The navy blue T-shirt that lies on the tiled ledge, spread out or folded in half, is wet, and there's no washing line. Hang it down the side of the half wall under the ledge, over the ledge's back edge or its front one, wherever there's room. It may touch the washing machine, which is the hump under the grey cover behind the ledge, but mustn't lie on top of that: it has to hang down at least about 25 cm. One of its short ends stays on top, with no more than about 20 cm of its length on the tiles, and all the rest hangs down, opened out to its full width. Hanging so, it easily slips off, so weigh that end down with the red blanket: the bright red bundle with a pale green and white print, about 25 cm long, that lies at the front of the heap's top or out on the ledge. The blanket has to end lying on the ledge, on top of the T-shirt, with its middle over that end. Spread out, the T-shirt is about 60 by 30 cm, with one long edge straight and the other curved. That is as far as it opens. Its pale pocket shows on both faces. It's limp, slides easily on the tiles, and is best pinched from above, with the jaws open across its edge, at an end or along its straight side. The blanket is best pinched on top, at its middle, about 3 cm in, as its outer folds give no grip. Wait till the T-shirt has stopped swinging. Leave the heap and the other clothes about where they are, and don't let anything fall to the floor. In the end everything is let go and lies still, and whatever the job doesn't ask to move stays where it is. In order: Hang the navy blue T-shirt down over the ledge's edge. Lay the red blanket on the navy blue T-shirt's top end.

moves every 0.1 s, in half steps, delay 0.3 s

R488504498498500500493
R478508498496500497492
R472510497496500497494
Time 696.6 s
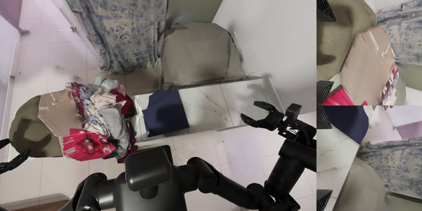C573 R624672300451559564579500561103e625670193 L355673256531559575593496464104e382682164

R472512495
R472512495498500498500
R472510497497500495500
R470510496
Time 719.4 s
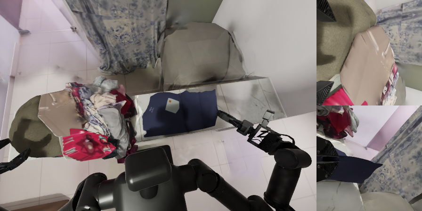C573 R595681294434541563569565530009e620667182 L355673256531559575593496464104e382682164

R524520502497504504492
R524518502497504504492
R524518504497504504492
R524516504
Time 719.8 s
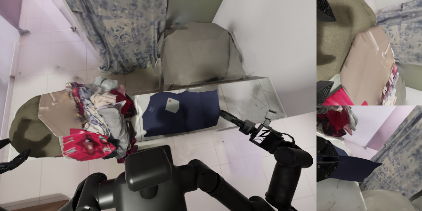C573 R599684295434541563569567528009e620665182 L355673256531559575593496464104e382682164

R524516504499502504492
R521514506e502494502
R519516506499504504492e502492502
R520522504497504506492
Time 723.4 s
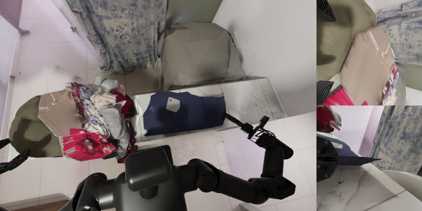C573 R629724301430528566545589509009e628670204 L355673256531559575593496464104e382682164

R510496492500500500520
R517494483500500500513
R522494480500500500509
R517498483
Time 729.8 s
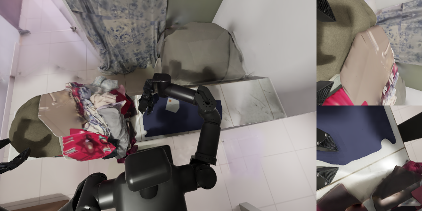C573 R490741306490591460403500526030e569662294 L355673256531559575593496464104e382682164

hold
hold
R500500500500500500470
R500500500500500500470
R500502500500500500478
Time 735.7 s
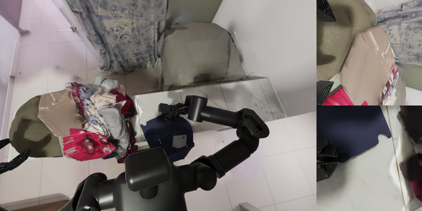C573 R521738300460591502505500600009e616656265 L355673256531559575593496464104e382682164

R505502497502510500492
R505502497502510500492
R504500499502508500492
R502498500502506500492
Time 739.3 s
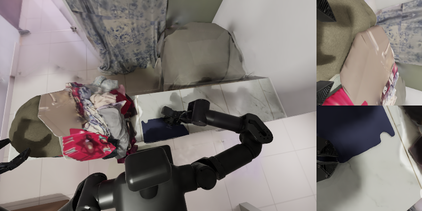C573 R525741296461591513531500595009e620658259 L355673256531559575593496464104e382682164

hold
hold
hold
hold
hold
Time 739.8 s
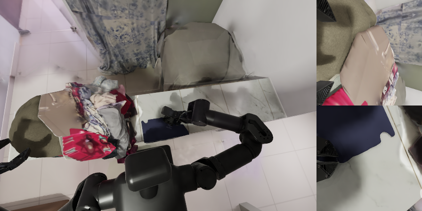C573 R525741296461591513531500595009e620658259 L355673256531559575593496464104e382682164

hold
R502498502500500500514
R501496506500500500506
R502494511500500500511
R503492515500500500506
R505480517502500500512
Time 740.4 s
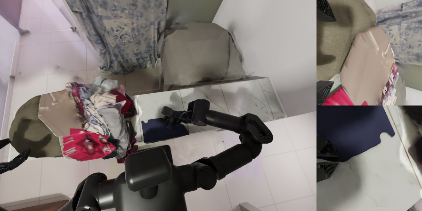C573 R525741296461591513531500595012e620658259 L355673256531559575593496464104e382682164

R505468519502500500509
R526436523502502500513
R547410529504502501510
R568406537506502501509
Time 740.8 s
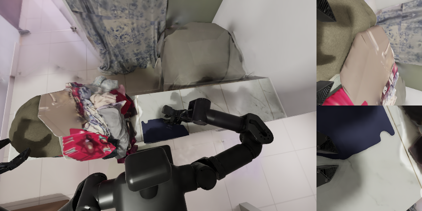C573 R526740296461592511530501595024e620657258 L355673256531559575593496464104e382682164

R579414533506502501505
R561442524506502501505
R534464516
R523478508
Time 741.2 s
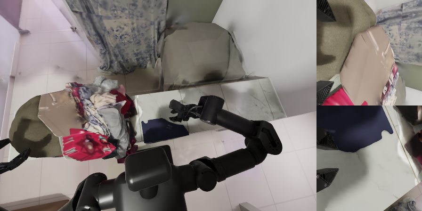C573 R537725300462592510530502595036e624654251 L355673256531559575593496464104e382682164

R524480511
R524480511
R522480510
R524478511
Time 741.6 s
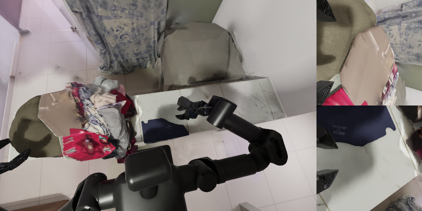C573 R545719302461592512531501595040e627654243 L355673256531559575593496464104e382682164

R523480508
R521480510
R521480510
R522478510
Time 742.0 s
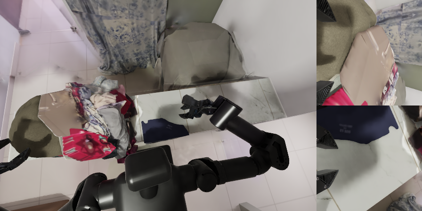C573 R550716303462592512531501595040e628655239 L355673256531559575593496464104e382682164

R524478511
R526478513
R526480513
R524480511
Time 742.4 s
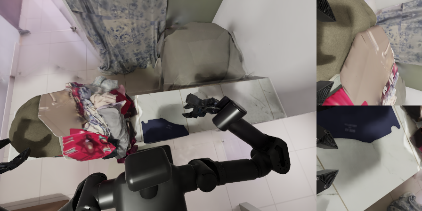C573 R555713303462592511531501595040e629656236 L355673256531559575593496464104e382682164

R523482508
R525482509502502502506
R527482509502502502506
R526482511
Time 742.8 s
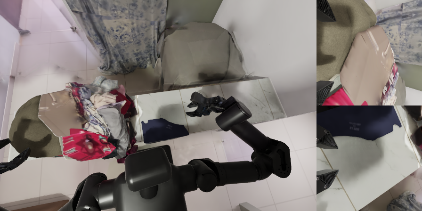C573 R560710305462592512531500595040e629656233 L355673256531559575593496464104e382682164

R527482509
R527482509
R527482509
R527482509
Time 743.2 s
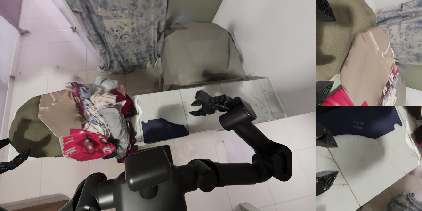C573 R565707306461591512531501595045e630657230 L355673256531559575593496464104e382682164

R525482509
R525482509
R527482509
R529482509
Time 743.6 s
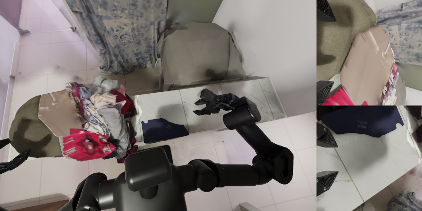C573 R570704306461591512531501595045e630657228 L355673256531559575593496464104e382682164

R527482509
R527482509
R527482509
R529482509
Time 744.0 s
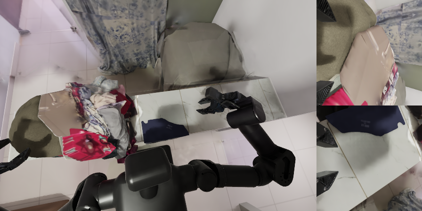C573 R574702307461591512531501595045e630657226 L355673256531559575593496464104e382682164

R527484509
R517490505
R515490505500500500505
R517486505500500498505
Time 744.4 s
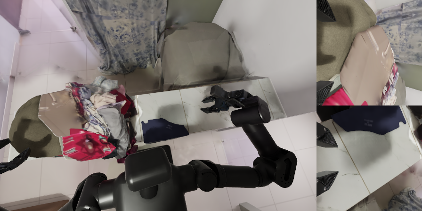C573 R579699308461591512531501595045e630657225 L355673256531559575593496464104e382682164

R519486508
R515488507
R515488507
R515488507
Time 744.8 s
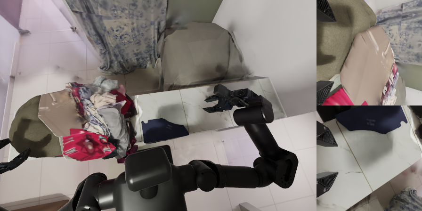C573 R583697309461591512531501595049e630657225 L355673256531559575593496464104e382682164

R515490507
R513490505
R511492504
R511492504
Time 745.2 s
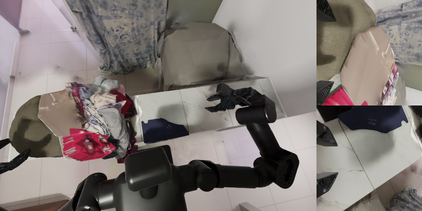C573 R585695310461591512531501595050e630656224 L355673256531559575593496464104e382682164

R509492504
R509492504
R509492504
R511492504e499488494
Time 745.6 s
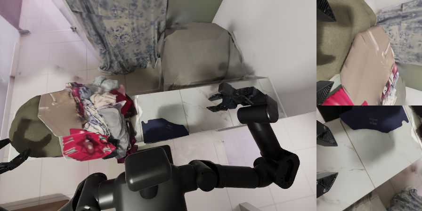C573 R587694310461591512531501595050e630656224 L355673256531559575593496464104e382682164

R511492504e499486494
R511496504
R509496504
R509492504
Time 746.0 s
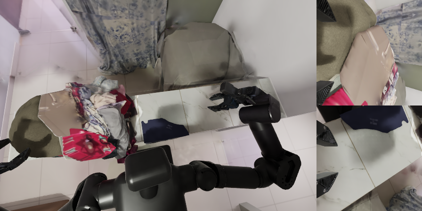C573 R588693310461591512531500595050e630656224 L355673256531559575593496464104e382682164

R511492504
R509492504
R506494503
R504496503
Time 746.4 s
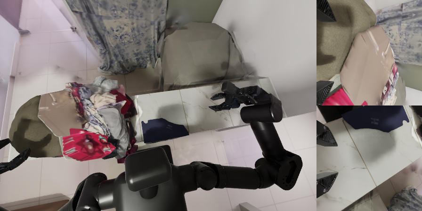C573 R590692310461591512531501595050e630654224 L355673256531559575593496464104e382682164

R504498503
R504498503
R502498502
hold
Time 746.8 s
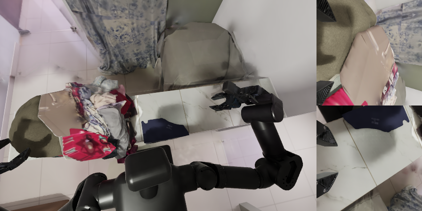C573 R591692310461591512531501595050e630654224 L355673256531559575593496464104e382682164

hold
L502498498500502502500e500496498
L511492498499506508500e499488494
L521486496497514516500e498476487
L534480494494522523500e497462483
L544478494491530529500e497448481
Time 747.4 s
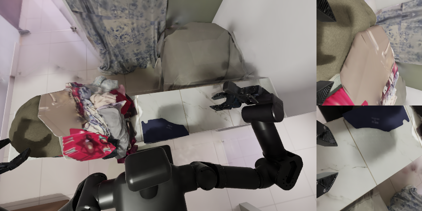C573 R591692311461591513531500595050e630654224 L356673256531559574593497463104e382682164

L560476497488538532500e495438481
L571480499485544534500e495430485
L583484501485550536500e496424491
L591492501483556536500e494422497
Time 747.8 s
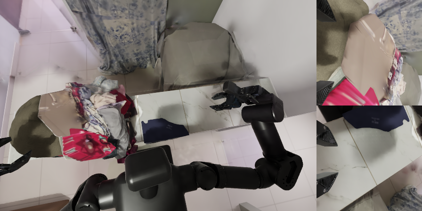C573 R591692311461591513531500595050e630654224 L363668255533567567584511447104e382674161

L600498500482560533500e493420505
L604506499482562529500e493422515
L605514495483564525500e492428521
L601518491482564521500e491434527
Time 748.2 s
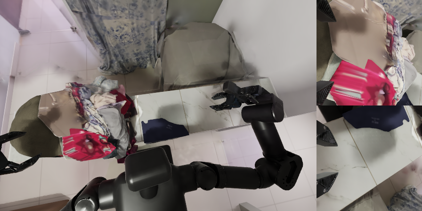C573 R591692311461591513531500595050e630654224 L380663255536580548555523420104e381660159

L596520486483562515500e490442531
L587522482486556512500e492452531
L573520481488548508500e492462529
L559516480489540504500e493470527
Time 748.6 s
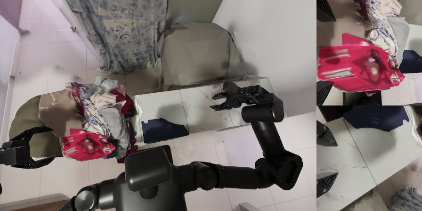C573 R591692311461591513531500595050e630654224 L401665254538590523509521403104e380647163

L544514484491530502500e496478522
L526510491494518501500e497486514
L511506496498508500500e499494506
hold
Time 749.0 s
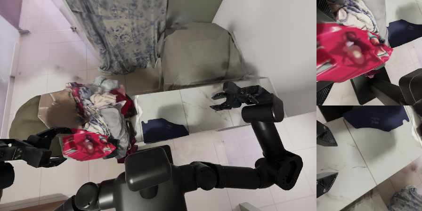C573 R591692311461591513531500595050e630654224 L415667250538593504477514404104e378640168

hold
hold
hold
L500502498500500500470
